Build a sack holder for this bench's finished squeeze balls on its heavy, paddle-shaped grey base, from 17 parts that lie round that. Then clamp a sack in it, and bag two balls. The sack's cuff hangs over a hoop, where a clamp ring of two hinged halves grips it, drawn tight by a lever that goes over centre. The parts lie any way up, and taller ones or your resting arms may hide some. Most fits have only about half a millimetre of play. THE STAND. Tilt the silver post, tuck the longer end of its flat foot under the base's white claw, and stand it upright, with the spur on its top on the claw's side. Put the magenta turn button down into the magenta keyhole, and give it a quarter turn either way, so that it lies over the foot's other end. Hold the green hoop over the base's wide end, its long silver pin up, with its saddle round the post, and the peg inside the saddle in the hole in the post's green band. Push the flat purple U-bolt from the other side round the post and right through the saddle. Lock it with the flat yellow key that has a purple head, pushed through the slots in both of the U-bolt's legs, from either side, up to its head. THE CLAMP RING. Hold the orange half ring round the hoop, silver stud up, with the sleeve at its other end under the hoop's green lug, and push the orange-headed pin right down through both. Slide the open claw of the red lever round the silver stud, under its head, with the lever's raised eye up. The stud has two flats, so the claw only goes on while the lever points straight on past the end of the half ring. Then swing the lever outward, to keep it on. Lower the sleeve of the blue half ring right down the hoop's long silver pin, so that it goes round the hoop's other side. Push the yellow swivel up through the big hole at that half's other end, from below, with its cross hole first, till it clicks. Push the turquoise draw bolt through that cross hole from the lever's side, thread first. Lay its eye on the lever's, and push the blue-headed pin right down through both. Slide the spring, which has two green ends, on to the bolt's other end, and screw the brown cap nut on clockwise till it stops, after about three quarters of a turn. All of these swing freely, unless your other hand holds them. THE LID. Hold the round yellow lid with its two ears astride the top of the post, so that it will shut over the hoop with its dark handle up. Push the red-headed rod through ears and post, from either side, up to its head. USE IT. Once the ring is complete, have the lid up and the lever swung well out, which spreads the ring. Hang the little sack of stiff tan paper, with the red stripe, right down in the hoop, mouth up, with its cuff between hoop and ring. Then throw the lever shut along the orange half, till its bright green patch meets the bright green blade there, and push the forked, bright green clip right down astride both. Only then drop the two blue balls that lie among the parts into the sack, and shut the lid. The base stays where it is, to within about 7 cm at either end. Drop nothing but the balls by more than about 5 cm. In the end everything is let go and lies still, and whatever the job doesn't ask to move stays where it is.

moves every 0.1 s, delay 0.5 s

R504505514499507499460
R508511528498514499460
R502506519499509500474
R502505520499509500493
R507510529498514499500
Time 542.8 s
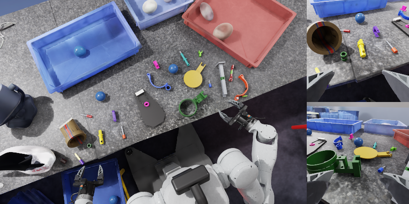C576 R600787313431530566569500572080e620757196 L415787228497559581600497506079e486759139

R501505520499508500500
R501505520499508500500
R507510529498514499500
R501505520499509500500
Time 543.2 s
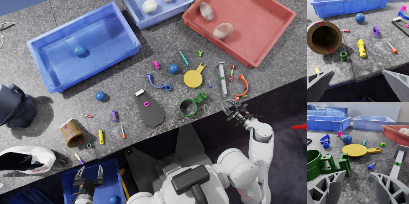C576 R604792322445534576581501559040e618760198 L415787228497559581600497506079e486759139

R500505520499509501500
R507510529498514499500
R501505521500508500500
R501504520500508500500
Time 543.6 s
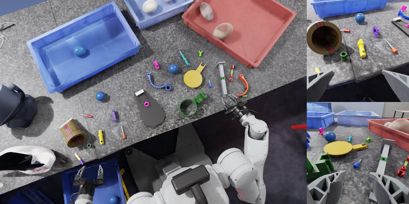C576 R607796332460537584590501543039e615764202 L415787228497559581600497506079e486759139

R506509523498512499500
R501507522499509501500
R500505518500506501500
R501506515499505500500
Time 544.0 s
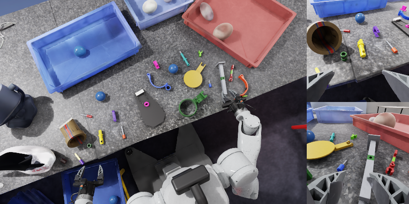C576 R608798341472539588595501530039e611769207 L415787228497559581600497506079e486759139

R499505513499503500500
R499504511500502500500
R500503509500502500500
R500502507
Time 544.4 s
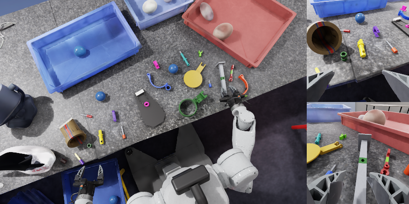C576 R611801348484541590598500518039e607773212 L415787228497559581600497506079e486759139

R500502506500501500500
R501502506499502500500
R500502506
R499501506500501500500
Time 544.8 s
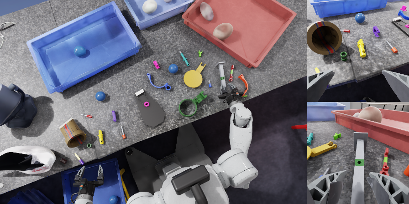C576 R611804353488542590599500512039e605775217 L415787228497559581600497506079e486759139

R500501504
R499500502
hold
hold
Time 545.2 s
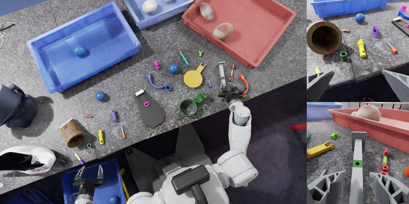C576 R611804355490542590599501511039e605775219 L415787228497559581600497506079e486759139

hold
R498503512
R497505522
R496505526
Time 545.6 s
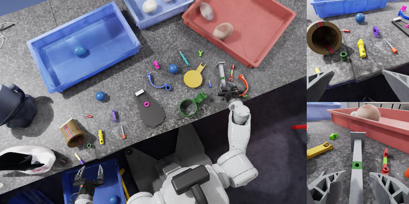C576 R611805356491542590600501510039e605776221 L415787228497559581600497506079e486759139

R497504525
R498503516
R498502513
R499505513
R498504513
R499503510
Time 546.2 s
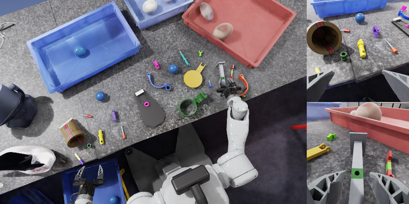C576 R611807364491543590600501510039e605777227 L415787228497559581600497506079e486759139

R499502507
R499502506
R499502505
R499501505
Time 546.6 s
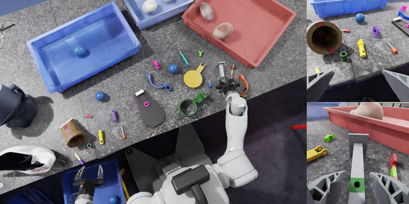C576 R610809369491542590600501510039e604777233 L415787228497559581600497506079e486759139

R500501505
R500501505
R500502505
R499501503500500499461
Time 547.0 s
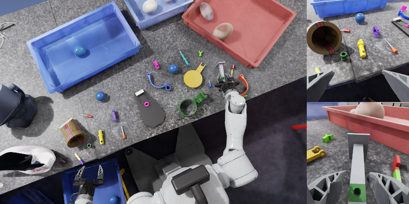C576 R610810372491542590600501510039e604777236 L415787228497559581600497506079e486759139

R499500501500500499461
R499499501500500500477
R500499500500500500482
R500499500500500500482
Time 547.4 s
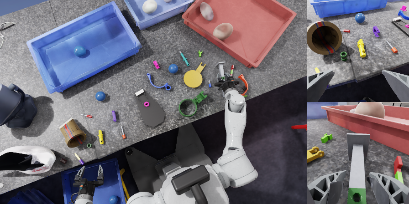C576 R610811374491542590600501510039e604777238 L415787228497559581600497506079e486759139

R500499500500500500481
hold
hold
hold
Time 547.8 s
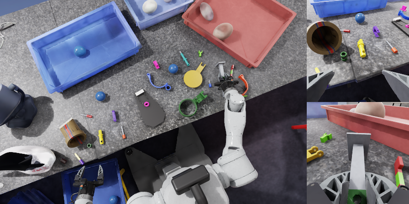C576 R610811374491543590600500510020e604777238 L415787228497559581600497506079e486759139

hold
R497480499500498498490
R493461498500497495490
R487463497501493490490
R482478494500490486490
R479488491498489484490
R478488492498489484490
R478487492498489484490
R478487492498489484490
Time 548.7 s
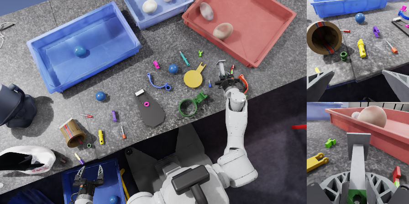C576 R607800374490543590599493514020e607775238 L415787228497559581600497506079e486759139

R478487492499489484490
R478487492499489485490
R478488492498489485490
R478487492498489484490
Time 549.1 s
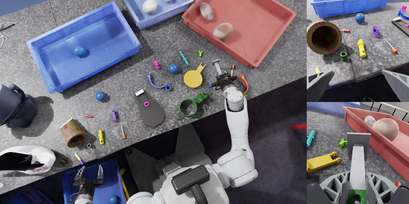C576 R599796371488548587592474528020e614772237 L415787228497559581600497506079e486759139

R477488492499488484490
R477488493499488485490
R478490493498488485490
R477488494499488485490
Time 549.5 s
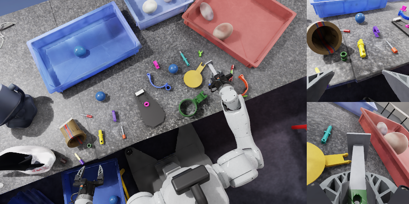C576 R590790367486554583577453544020e623766240 L415787228497559581600497506079e486759139

R477489494500488485490
R476490493500487486490
R476491493499487486490
R477490494500487486490
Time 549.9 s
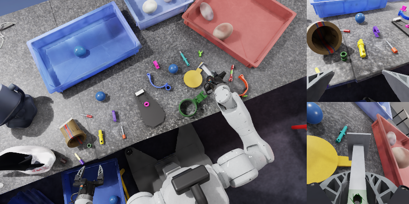C576 R580786363485560578556440557020e631758247 L415787228497559581600497506079e486759139

R476490495500487486490
R476491495500487486490
R476491495500487487490e494486522
R476491495500486488490e491492520
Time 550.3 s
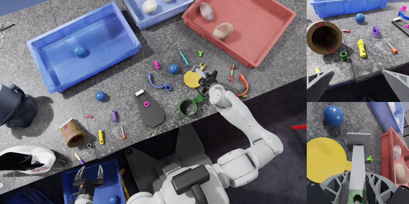C576 R571783360484565574531432566020e635748257 L415787228497559581600497506079e486759139

R474492495500486488490
R474492496501486488490
R473493495500486489490
R474494495500486489490
